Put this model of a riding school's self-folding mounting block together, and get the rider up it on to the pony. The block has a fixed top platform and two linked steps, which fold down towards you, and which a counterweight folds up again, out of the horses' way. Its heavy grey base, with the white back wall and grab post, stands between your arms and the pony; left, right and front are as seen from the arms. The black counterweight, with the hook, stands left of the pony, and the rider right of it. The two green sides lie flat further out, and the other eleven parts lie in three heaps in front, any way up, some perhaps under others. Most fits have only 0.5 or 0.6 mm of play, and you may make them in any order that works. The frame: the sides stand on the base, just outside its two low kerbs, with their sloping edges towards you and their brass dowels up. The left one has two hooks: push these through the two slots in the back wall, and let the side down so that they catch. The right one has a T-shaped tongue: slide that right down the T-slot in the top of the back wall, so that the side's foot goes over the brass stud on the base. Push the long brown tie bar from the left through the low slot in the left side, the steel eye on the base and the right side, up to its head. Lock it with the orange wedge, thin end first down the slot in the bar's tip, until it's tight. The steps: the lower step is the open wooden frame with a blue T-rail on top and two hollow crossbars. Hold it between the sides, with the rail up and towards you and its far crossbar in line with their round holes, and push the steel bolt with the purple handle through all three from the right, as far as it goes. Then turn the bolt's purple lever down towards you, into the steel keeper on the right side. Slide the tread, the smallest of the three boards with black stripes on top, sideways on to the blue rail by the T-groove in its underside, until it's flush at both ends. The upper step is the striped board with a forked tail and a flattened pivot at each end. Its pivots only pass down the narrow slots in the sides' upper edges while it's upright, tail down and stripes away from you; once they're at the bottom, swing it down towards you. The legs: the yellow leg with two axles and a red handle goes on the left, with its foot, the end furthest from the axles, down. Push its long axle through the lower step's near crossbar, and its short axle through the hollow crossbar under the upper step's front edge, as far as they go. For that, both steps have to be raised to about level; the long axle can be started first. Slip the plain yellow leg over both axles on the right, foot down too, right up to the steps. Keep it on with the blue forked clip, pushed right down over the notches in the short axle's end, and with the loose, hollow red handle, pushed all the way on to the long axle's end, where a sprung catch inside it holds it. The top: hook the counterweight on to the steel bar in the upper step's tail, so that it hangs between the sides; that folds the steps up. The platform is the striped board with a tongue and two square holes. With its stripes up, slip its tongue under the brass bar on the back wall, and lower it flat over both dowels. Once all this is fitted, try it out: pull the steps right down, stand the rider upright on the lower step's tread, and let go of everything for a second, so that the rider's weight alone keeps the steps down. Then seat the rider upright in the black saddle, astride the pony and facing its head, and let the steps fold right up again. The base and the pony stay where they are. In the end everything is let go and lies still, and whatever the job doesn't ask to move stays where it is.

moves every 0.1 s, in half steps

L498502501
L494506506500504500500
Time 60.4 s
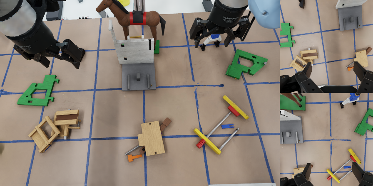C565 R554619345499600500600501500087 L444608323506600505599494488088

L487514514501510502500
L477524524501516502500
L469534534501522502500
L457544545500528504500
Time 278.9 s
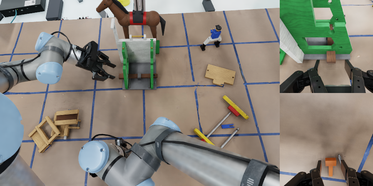C565 R483691266517598505478499598044 L466680360571570498498499400056

R503512501
R503512501
R503512501
R503512501
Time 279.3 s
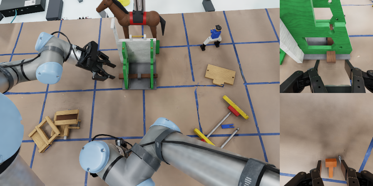C565 R483692266517598505478499598044 L466680360571570498498499400056

R504512502
R505512502
R505512502
R503510501
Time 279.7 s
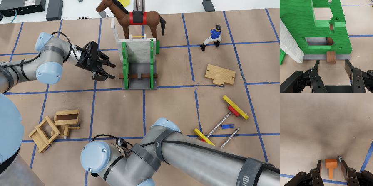C565 R483693266517598505478499598044 L466680360571570498498499400056

R503508501
R503506501
R503506498
R503506498
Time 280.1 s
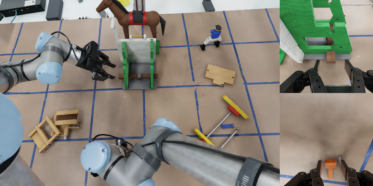C565 R483693266517598505478499598044 L466680360571570498498499400056

R503506498
R503506498
R503506498
R503506498
R503506498
R503506498
R503506498
R503506498
R503506498
R503506498497500499460
R503506498497500499460
R503506498497500499460
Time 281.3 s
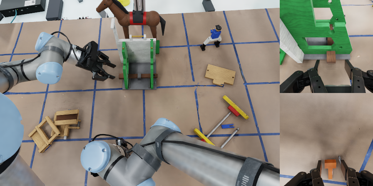C565 R483693266517598505478499598037 L466680360571570498498499400056

R503506498
R506502499497498499470
R506498499497498499474
R504500500497498499474
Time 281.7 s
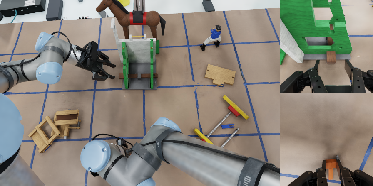C565 R483693266517598505478499598025 L466680360571570498498499400056

R504500500497500499474
hold
hold
hold
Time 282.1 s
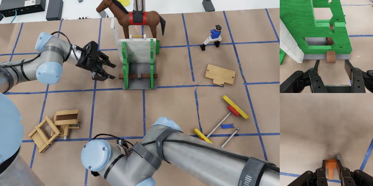C565 R484693266518598504478500598025 L466680360571570498498499400056

hold
hold
hold
hold
hold
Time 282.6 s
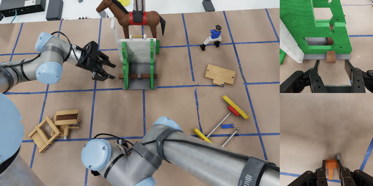C565 R484693266518598504478500598025 L466680360571570498498499400056

hold
hold
hold
hold
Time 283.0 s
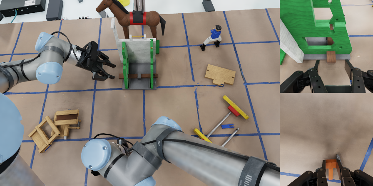C565 R484693266517598504478500598025 L466680360571570498498499400056

R498488501
R500476500
R500470500
R500464500
R499458498
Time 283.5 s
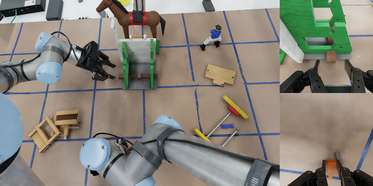C565 R484689266517598504478500598025 L466680360571570498498499400056

R499456498
R499458498
R499460498
R500460500
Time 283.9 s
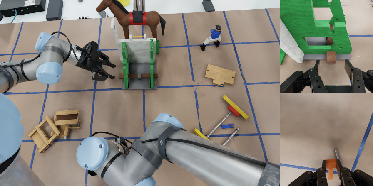C565 R483684266517598504478500598025 L466680360571570498498499400056

R500470500
R500480500
R502488499
R501494497
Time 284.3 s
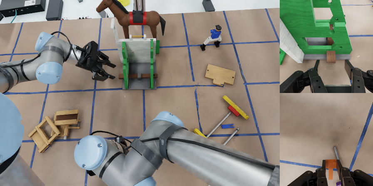C565 R483682266517598504478500598025 L466680360571570498498499400056

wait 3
R501500502
R506504510494498501490
R513508523483498503490
R524512539472496504490
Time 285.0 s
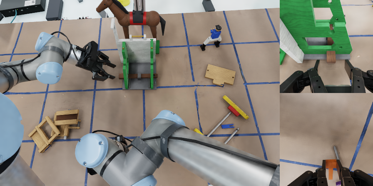C565 R484681267517599501478502597025 L466680360571570498498499400056

R533514555460496507490
R542514570450496512490
R550510584442496519490
R555504598436498529490
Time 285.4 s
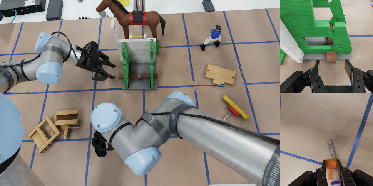C565 R489683275513598483475520595025 L466680360571570498498499400056

R560494611433500540490
R565484624435504553490
R571472637440510564490
R576460650447516573490
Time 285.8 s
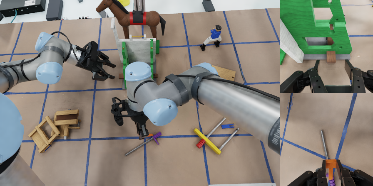C565 R496681289494590457470540587025 L466680360571570498498499400056

R583450662456522580490
R591440674468526585490
R599434679478532586490
R607432681489534582490
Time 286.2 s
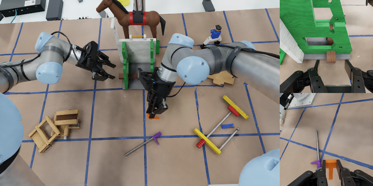C565 R506675308461574445465543583025 L466680360571570498498499400056

R610432674498538577490
R610438663504538569490
R607444644508536560490
R593454620510530547490
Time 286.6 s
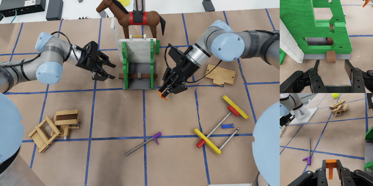C565 R518667328434559453466532588025 L466680360571570498498499400056

R573466588508524535490
R549480558506516522490
R529490532502510512490
R516496516501504506490
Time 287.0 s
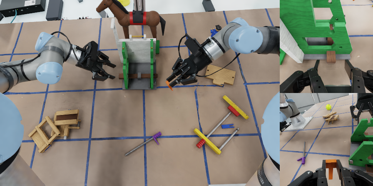C565 R525663336424552461470526592025 L466680360571570498498499400056

R508500509
R505502504
R502502503
hold
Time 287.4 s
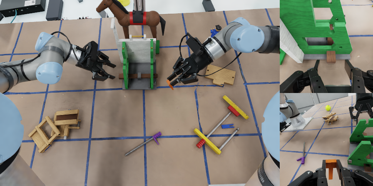C565 R526663337423551461470526592025 L466680360571570498498499400056

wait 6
R495506507502504503490
R481516527506512510490
R462532551511524524490
R445544577518536536490
R436548598523546549490
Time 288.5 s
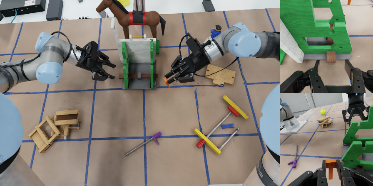C565 R522667343417546470476520595025 L466680360571570498498499400056

R438544606527550556490
R448534603528552558490
R462522588528546553490
R476512567521538541490
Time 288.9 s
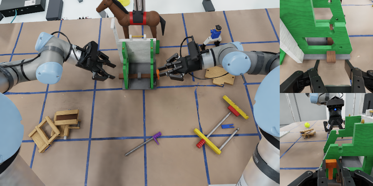C565 R515671355404527493494505600025 L466680360571570498498499400056

R487504542516524528490
R493500525509514516490
R497500511505508509490
R498500504502504503490
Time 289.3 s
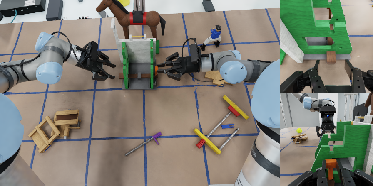C565 R514672359402519502502500600025 L466680360571570498498499400056

hold
hold
hold
hold
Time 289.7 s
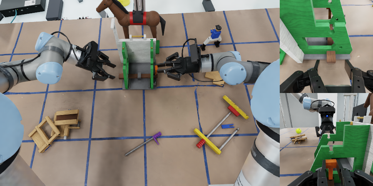C565 R514672359402518502502500600025 L466680360571570498498499400056

hold
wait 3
R498500501
R497502499499500503490
R496502500
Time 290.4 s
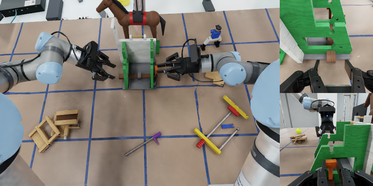C565 R514672359402518502503500600025 L466680360571570498498499400056

R496504500500502504490
R494504501
R494506501500504504490
R494506501
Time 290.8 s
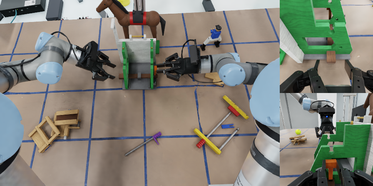C565 R513672359401517503503500600025 L466680360571570498498499400056

R494506501498504505490
R496508500
R496508500
R497508499
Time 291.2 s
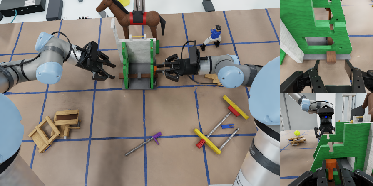C565 R513673359401515505505501600025 L466680360571570498498499400056

R498506501
R500504500
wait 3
R500502500
R500504500499498498490
R500504500
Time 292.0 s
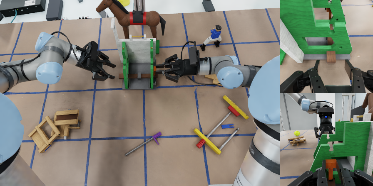C565 R513673359401515505505501600025 L466680360571570498498499400056

R500504500
R500504500
R498504501
hold
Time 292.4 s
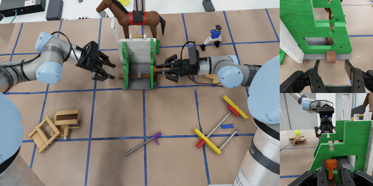C565 R513674359401515504504501600025 L466680360571570498498499400056

R498504501
hold
hold
R500502500
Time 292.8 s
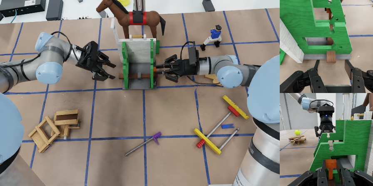C565 R512674359401515504504501600025 L466680360571570498498499400056

hold
R500502500
R500502500
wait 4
R500500500
R500502500
R499504498
R499506498
R498508501
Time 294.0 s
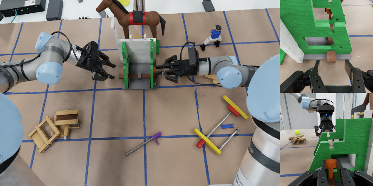C565 R512675359401515504504501600025 L466680360571570498498499400056

R498510501
R498508501
R500508500
R500506500
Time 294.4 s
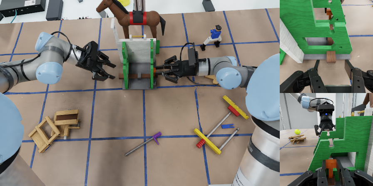C565 R512676359401515504504501600025 L466680360571570498498499400056

R500506500
R500508500
R500508500
R500508500
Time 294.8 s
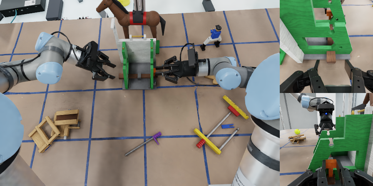C565 R512677359401515504504501600025 L466680360571570498498499400056

R500506500
R500506500
R500506500
R500506500
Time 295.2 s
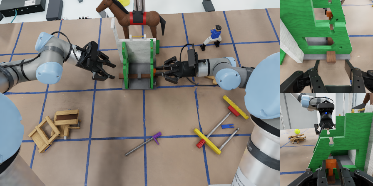C565 R512678359401515504504501600025 L466680360571570498498499400056

R500506500
R500506500
R500504500
hold
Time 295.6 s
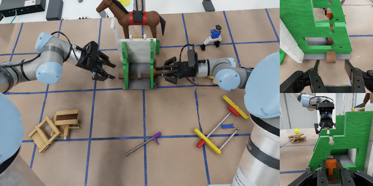C565 R512679359401515504504501600025 L466680360571570498498499400056

hold
hold
hold
hold
R500502500
R500504500
R500504500
R500506500
R500506500
R500506500
R500504500
R500504500
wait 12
R501504497499500498530
R501504497499500498530
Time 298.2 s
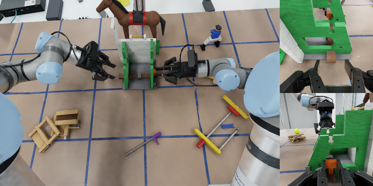C565 R512679359401515504504501600025 L466680360571570498498499400056

R501504497499500498530
R501504497499500498530
R500500500500500500521
R500500500500500500506
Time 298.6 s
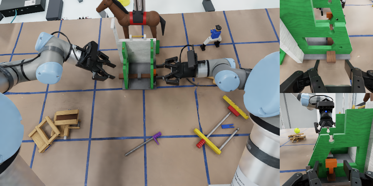C565 R512680359401516504504501600055 L466680360571570498498499400056

hold
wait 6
R510498501
R516496500
R525496500
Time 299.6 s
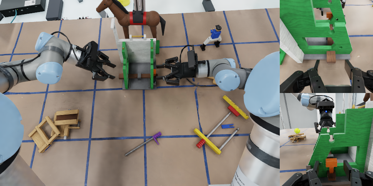C565 R513680359401515504504502600055 L466680360571570498498499400056

R528494500
R528492500
R525494500
R525494500
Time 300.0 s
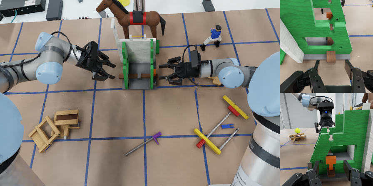C565 R516679359401515504504502600055 L466680360571570498498499400056

R523494501
R522494499
R521494500
R519494501
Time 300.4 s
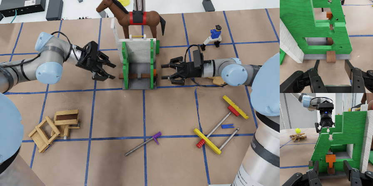C565 R518679359401515504504502600055 L466680360571570498498499400056

R516494500
R514496501
R514496501
R512496500
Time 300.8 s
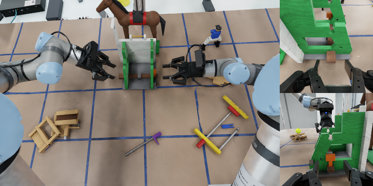C565 R520679359401515504504502600055 L466680360571570498498499400056

R510496501
R510496501
R510496501
R510496501
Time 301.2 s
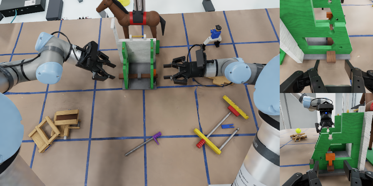C565 R521679359401515504504502600055 L466680360571570498498499400056

R510496501
R509496500
R509496500
R511496499
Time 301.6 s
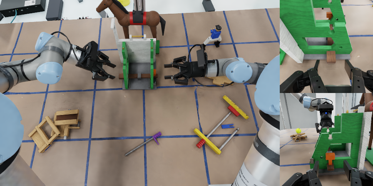C565 R522678359401515504504502600055 L466680360571570498498499400056

R512496500
R512496500
R510496501
R507496501
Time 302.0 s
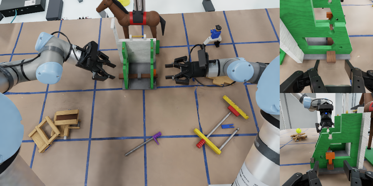C565 R523678358401515504504502600055 L466680360571570498498499400056

R505496502
R503498501
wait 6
L491494496498496501500
L468478484492488507500
